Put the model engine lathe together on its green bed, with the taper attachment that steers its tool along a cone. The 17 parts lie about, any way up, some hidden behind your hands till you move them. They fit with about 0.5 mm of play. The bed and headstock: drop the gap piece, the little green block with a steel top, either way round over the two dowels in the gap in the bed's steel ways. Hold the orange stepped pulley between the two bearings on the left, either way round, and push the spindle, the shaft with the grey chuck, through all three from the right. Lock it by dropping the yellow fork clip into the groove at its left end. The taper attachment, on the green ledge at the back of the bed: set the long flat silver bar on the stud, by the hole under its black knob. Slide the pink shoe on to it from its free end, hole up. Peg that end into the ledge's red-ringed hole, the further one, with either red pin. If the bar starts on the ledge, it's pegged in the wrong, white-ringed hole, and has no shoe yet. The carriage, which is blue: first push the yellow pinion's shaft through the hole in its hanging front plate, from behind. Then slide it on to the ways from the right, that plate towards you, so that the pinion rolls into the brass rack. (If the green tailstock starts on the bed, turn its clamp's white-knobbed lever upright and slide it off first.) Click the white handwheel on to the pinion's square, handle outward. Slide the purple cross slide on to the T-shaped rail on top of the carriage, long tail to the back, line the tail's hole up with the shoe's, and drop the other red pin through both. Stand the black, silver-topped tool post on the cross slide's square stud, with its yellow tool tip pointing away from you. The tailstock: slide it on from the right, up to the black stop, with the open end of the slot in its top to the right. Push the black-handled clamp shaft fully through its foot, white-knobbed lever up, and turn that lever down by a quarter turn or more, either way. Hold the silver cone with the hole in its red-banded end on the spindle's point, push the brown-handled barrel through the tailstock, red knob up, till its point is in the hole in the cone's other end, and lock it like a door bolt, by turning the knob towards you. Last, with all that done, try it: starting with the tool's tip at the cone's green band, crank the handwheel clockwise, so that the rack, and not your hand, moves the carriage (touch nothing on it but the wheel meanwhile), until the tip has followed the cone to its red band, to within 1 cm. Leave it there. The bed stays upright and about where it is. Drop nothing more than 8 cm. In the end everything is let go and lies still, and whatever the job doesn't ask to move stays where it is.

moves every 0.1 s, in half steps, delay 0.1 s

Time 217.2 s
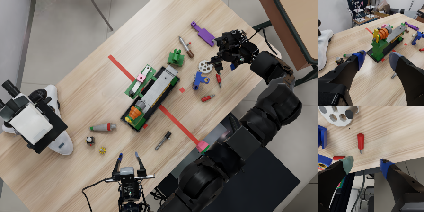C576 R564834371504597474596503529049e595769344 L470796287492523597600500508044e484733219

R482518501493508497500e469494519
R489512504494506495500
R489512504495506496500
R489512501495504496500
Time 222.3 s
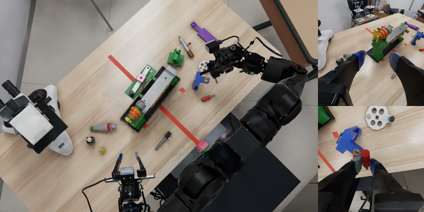C576 R550822366486599504589511543014e606766341 L470796287492523597600500508044e484733219

R449472493531484519490e498528465
R448476494529484518490e490536458
R442478486524484522490
R441480491527484521490
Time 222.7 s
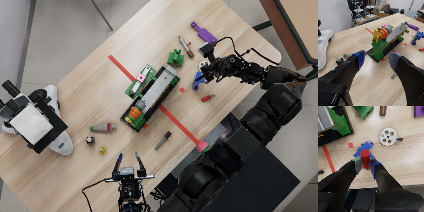C576 R538816366470592526582511556014e605770335 L470796287492523597600500508044e484733219

R440482495529484521490
R432486492526486518490e469536459
R428486494523490519490e457542455
R438490491513494516490
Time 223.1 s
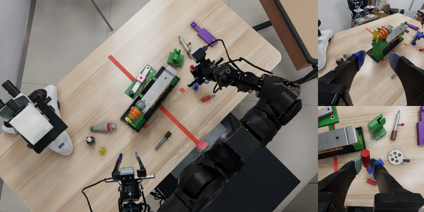C576 R527812366456581539575509565014e602774331 L470796287492523597600500508044e484733219

R440494501514494514490
R430492508520492516490
R432494505519492515490e456522472
R434498506519492515490e454522468
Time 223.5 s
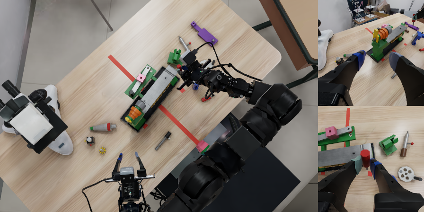C576 R513810366444569547570508571014e594779326 L470796287492523597600500508044e484733219

R428502509519494518490
R441504509517496514490
R441504509518494512490
R440504514520494513490
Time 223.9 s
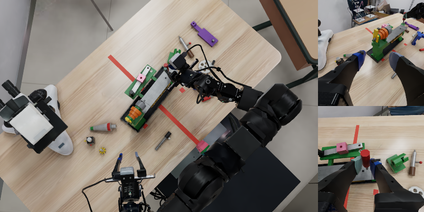C576 R501810369436555554567506574014e586782323 L470796287492523597600500508044e484733219

R443508513518494512490
R465506505511498506490
R472506506509498505490
R471504507509496508490
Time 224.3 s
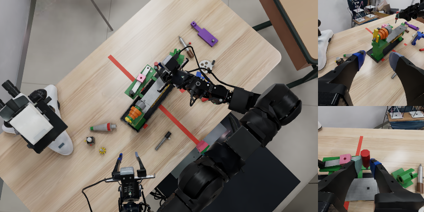C576 R493810370431545557565504576014e580783323 L470796287492523597600500508044e484733219

R474508510509496505490
R478506508507498503490
R481504505507498503490
R482504503506498505490
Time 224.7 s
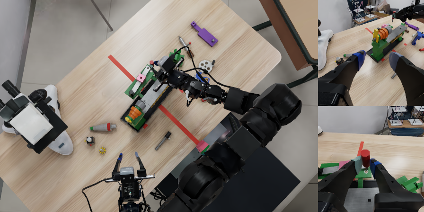C576 R489811372429539559564502577014e576782323 L470796287492523597600500508044e484733219

R483504502505498504490
R485504503506498502490e487496516
R483502505506498502490e491494518
R491504505
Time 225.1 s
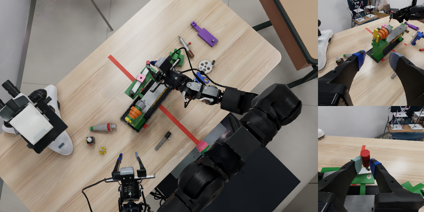C576 R485811372427534559563502578014e574782324 L470796287492523597600500508044e484733219

R498502506
hold
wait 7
R503506500
R504510501
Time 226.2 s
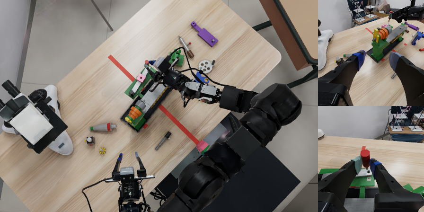C576 R485812373427534559563501578014e573782325 L470796287492523597600500508044e484733219

R504510501
R504510501
R503508500
R503506500
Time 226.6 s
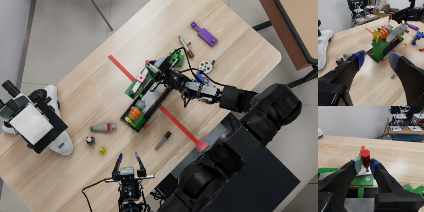C576 R485813373427534559563500578014e573782325 L470796287492523597600500508044e484733219

hold
Re502498510
Re502498510
hold
